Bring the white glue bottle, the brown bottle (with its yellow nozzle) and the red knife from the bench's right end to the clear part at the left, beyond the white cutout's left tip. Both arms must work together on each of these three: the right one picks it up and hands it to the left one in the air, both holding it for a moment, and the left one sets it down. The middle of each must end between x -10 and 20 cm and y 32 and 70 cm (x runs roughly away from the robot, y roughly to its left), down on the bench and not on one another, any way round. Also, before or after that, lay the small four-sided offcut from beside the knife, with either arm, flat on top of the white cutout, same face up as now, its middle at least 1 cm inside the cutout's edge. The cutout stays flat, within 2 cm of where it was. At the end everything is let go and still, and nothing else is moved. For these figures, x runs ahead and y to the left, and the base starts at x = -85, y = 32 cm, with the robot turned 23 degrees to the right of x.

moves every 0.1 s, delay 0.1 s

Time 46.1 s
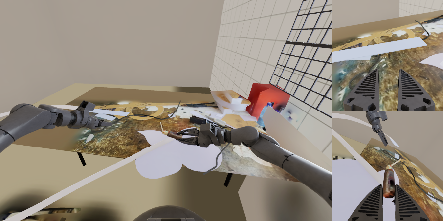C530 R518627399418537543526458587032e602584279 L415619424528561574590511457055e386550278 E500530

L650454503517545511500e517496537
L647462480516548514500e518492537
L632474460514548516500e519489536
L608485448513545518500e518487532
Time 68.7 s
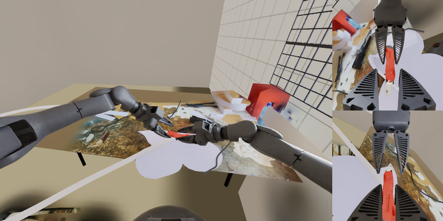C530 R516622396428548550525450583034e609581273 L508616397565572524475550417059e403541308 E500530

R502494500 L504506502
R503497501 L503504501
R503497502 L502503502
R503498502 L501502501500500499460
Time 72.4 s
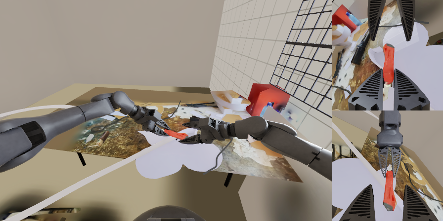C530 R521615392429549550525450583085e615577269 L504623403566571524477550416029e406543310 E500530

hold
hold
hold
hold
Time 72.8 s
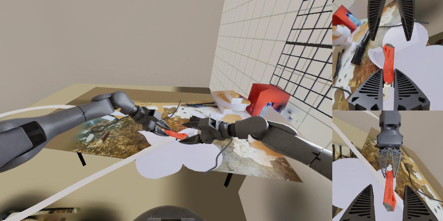C530 R521615391429549550525450583085e616577269 L505623402566571524477550416029e406543310 E500530

hold
R508499508499503501500e500499501
R530499530497512503500e501497504
R563501557494524505500e501495509
R596502574491534506500e501492514
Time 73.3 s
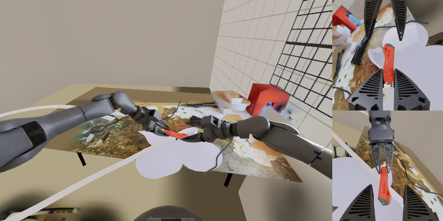C530 R529615399433548557537455581085e616576270 L505623402566571524476550417029e406543310 E500530

R624507576488540506500e501489517
R644513564486544507500e501487520
R653517544484546508500e502486520
R647522517483544508500e502485519
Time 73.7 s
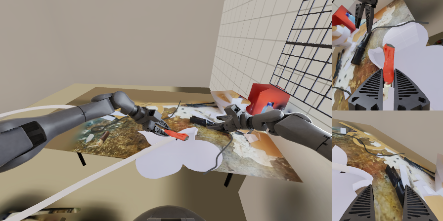C530 R581621425468556576581475553085e616572276 L505623402566571524476550417029e406543310 E500530

R630523494482540508500e502485518
R605523476483534509500e502486516
R577517470485527508500e502487513
R551514472488519507500e501490510
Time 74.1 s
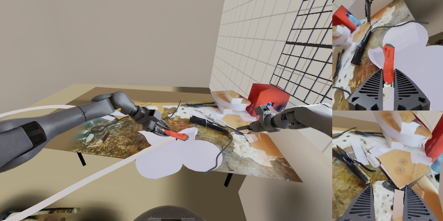C530 R629632421500573568600495506085e617567282 L505623402566571524476550417029e406543310 E500530

R528506482493511504500e500493507
R511500494498504501500e500497502
R503497501
R501497502
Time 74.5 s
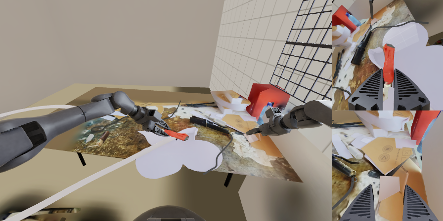C530 R639635414505579561600500493085e617565285 L505623402566571524476550417029e406543310 E500530

R501498502
R501498502
R500498502
R501498502
R501498502
R501498501
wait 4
L500498502500499498490e499501499
L503492507500496494490e497503496
L505483515500490489490e494505493
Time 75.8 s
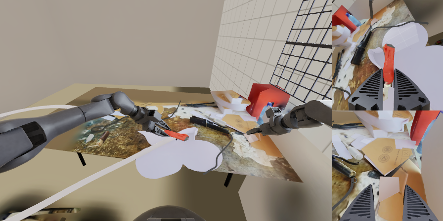C530 R639635414505579561600500493085e617565285 L505623403567570524478550416029e406544310 E500530

L501477522499485485490e491507489
L494474528497481482490e489509486
L484474534496477480490e487511483
L472476537495473480490e485511480
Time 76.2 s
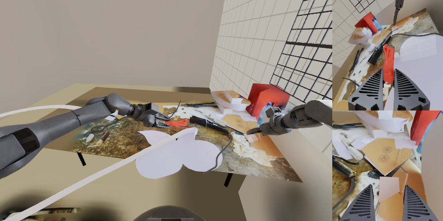C530 R640634414505579561600500493085e617565285 L506611413575554539509550414029e403547305 E500530

L457482538493470480490e484511477
L442492535492468481490e483510475
L429505529490467483490e483509474
L421517520488468486490e484507473
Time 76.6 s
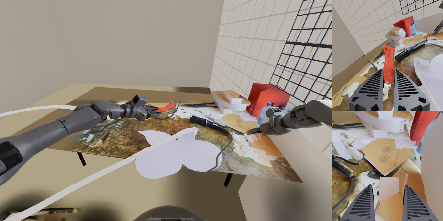C530 R640634414505579562600500493085e617565285 L487602430565536567558533426029e396551297 E500530

L416528509486469488490e484505473
L417538495484470491490e485503473
L420545482483472494490e486500473
L428549471483475497490e487498475
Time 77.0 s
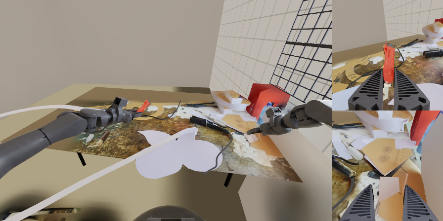C530 R640634414505579562600500493085e617565285 L454610434537542583589509456029e390552286 E500530

L436548463483479499490e489497477
L447544457483483500490e490496479
L456541455484486501490e492495482
L465534457486489503490e493495485
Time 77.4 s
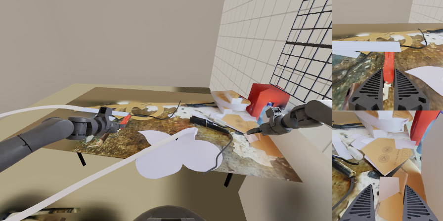C530 R640634414505579562600500493085e617565285 L429627420514559579599499483029e386551277 E500530

L473526463489492503490e495495488
L482519471492495502490e496496491
L490512482495497502490e498497495
L496505491497499501490e499498499
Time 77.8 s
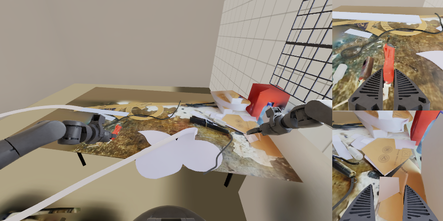C530 R640634414505579562600500493085e617565285 L419636408504570572600500494029e384550273 E500530

L499501497
hold
hold
hold
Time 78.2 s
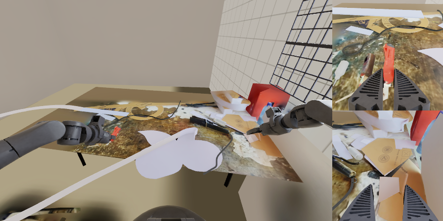C530 R640634414505579562600500493085e617565285 L418637407503571571600501495029e384549273 E500530

hold
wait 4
R500502502 L500502500
R500504503 L500504500
R499509506 L500508500
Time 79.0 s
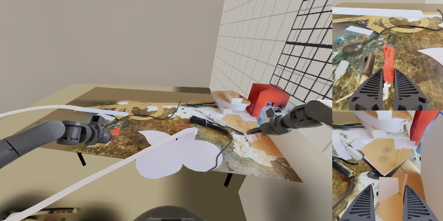C530 R640635415505579562600499493085e617565285 L418637406503571570600500495029e384549273 E500530

R499512508 L501511500
R498509507 L501509500
R498509507 L501509500
R499512507 L501510501
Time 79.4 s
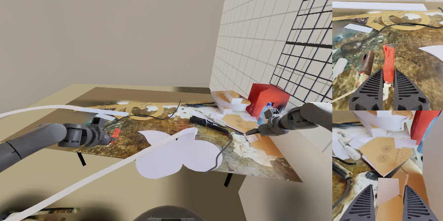C530 R641638417505579562600499493085e615565287 L418640406503571570600501495029e384551273 E500530

R498509506 L501509501
R498508505 L501506501
R498510503 L501505501
R498509502 L501503500501500500530
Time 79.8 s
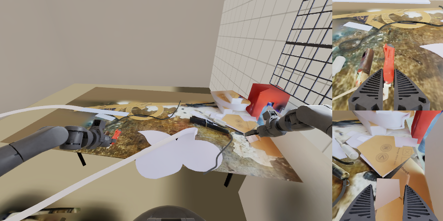C530 R641642419505579562600499492085e613566290 L418643406503571570600501495029e385552273 E500530

R498506501 L501502500501500500530
R498505501 L501501500500500500526
R498504500 L501500501500500500505
R498503500 L501497500
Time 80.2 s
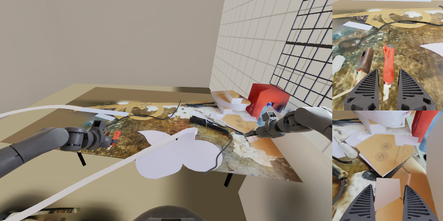C530 R641644419505578562600500492085e612567290 L418644406503571570600500495056e385552273 E500530

R498503500 L501494499
R498504499 L500489498
R498503500 L499487497
R498503499 L499487497
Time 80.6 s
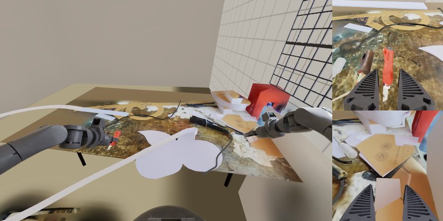C530 R641644419505578562600500492085e612567290 L419640406504571571600500495056e384551273 E500530

R498503499 L499493497
R498503499499499500493 L499493497
R498502499499499500493 L499489497
L499487497
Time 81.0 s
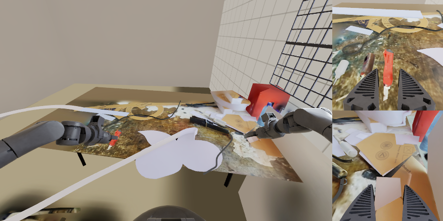C530 R641645419505579561600499493080e612567290 L419636406504571571600500495057e383549272 E500530

L499490497e499501496
R499501500500500500460 L499490497e499502496
R499501500500500500460 L502492495
R499501500500500501460 L502489496
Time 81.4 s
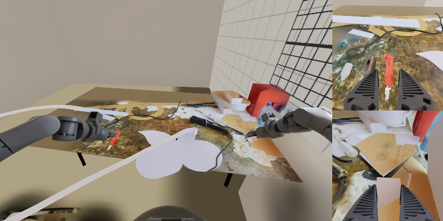C530 R641645419505579561600499493065e612567291 L418630405503571571600500495057e383548270 E500530

R500501499500500500460 L499492497
R500501499500500500460 L499491497
L499489497
L499491498e500503497
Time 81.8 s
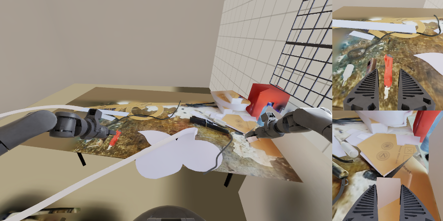C530 R640645420504579562600500494065e612567291 L418626404504571570600500495057e382546270 E500530

L499494498e501506497
R501496499 L502502496
R501491499 L501502498
R501490500
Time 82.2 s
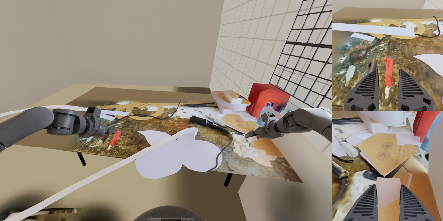C530 R640644419504579561600500493065e612567290 L418623404504571570600500495057e382546269 E500530

R501490501
R501488502
R501487502 Le502507499
R501486503 Le502508499
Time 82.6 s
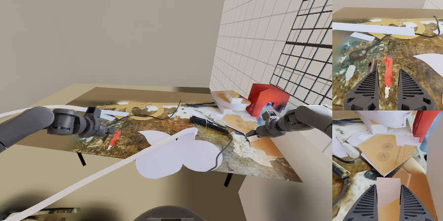C530 R640642419504579561600500493065e613566290 L418623404503571571600500495057e382547269 E500530

R501488503 L501504498
R501488503
R501489503
R501489503
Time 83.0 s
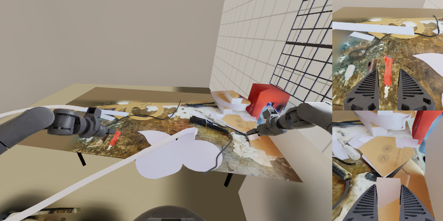C530 R640639419504579561600500493065e614565290 L419624404504571570600500495057e382548269 E500530

R501489503
R501489502
R500491502
R500492502
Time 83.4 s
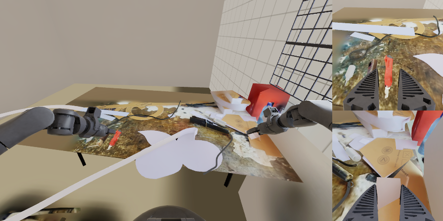C530 R640637419504579561600500493065e614564290 L418624404503571570600500495057e382549269 E500530

R501492502
R501491502
R501489502
R500489502
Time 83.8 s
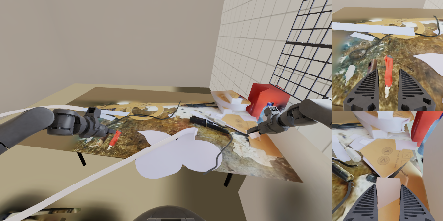C530 R640636419504579561600500493065e614564290 L418624404503571570600500495057e382549269 E500530

R501490503
R501492503
R501494503
R501496502
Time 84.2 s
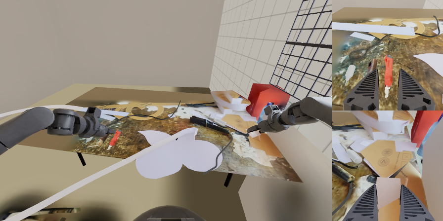C530 R640634419504579561600500493065e615563290 L418624404503571570600500495057e382549269 E500530

R501496502
R500496502
R500496502
R500497501
R500498501
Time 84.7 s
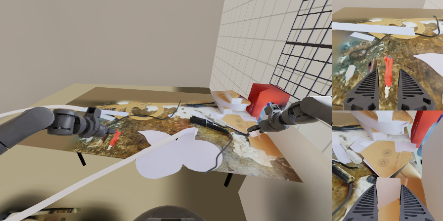C530 R640633419504579561600500493065e615563290 L418624404503571570600500495057e382549269 E500530

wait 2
R494499501500499500490e500500500
R477499503500496499490e500502498
R454500505501492499490e499505496
R431504502501489499490e499508493
R413509494500486499490e498511492
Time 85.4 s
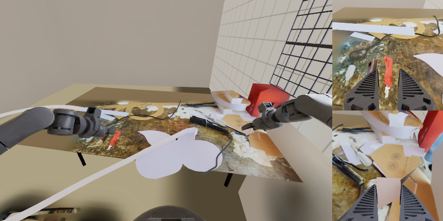C530 R627631422501578563600499501065e615564290 L418624404503571570600500495057e382549269 E500530

R399510486499484499490e498511491
R390513474498482499490e498511491
R389511463499482500490e498512489
R394511454498483501490e498512488
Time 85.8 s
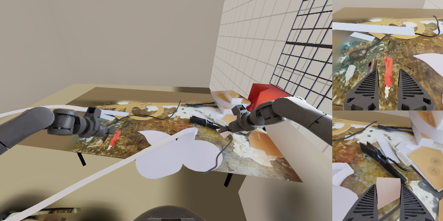C530 R587632416487577562597497523065e614567287 L418624404503571570600500495057e382549269 E500530

R404513447497484501490e498511490
R420509449498486501490e499509491
R440507456498489501490e499507492
R464506471498493501490e499504495
